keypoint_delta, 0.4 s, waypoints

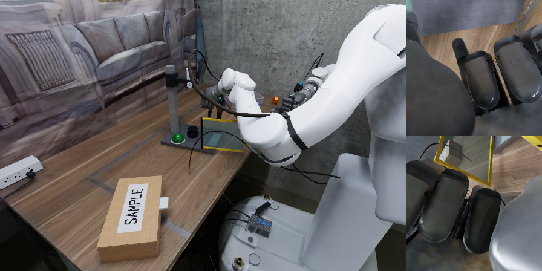R 324 408 894, -95 25 18, 19 0 98, 78, tips -54 -117 236, -53 -212 236, -13 -141 136, 7 -140 130, 21 -146 122. L 41 429 883, -25 97 -9, -56 -7 82, 39, tips -63 146 220, -62 194 220, -25 149 130, -6 151 126, 10 156 118. Camera 546, 0 51 86, 100 0 0

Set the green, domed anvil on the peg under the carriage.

R500500500499499495500500504t500500500i500500500 L378515459512508463557501500t500500500i500500500
